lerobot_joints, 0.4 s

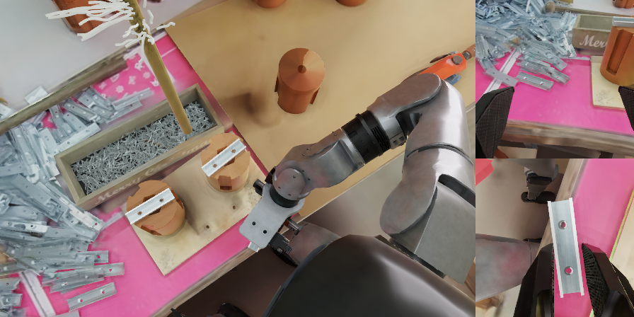R joints -29 -60 64 -32 16 41 29, 135 -78 17, -3 46 -89, 100 3 -2, 20. L joints 53 19 -8 -41 -7 -6 -1, 163 150 125, 95 -12 -31, -13 -99 -2, 82. Camera 119 16 756, 17 -21 -96, -79 -62 0
{"right_j1.pos": -29.5, "right_j2.pos": -59.7, "right_j3.pos": 63.9, "right_j4.pos": -31.8, "right_j5.pos": 15.6, "right_j6.pos": 41.3, "right_j7.pos": 29.3, "right_grip.pos": 25, "left_j1.pos": 53.3, "left_j2.pos": 18.7, "left_j3.pos": -8.3, "left_j4.pos": -41.3, "left_j5.pos": -7.1, "left_j6.pos": -6.1, "left_j7.pos": -1.2, "left_grip.pos": 100}

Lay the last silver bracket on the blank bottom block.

{"right_j1.pos": -29.6, "right_j2.pos": -69.5, "right_j3.pos": 36.9, "right_j4.pos": -53.9, "right_j5.pos": 43.3, "right_j6.pos": 65.0, "right_j7.pos": 25.1, "right_grip.pos": 6, "left_j1.pos": 53.3, "left_j2.pos": 18.7, "left_j3.pos": -8.3, "left_j4.pos": -41.3, "left_j5.pos": -7.1, "left_j6.pos": -6.1, "left_j7.pos": -1.2, "left_grip.pos": 100}
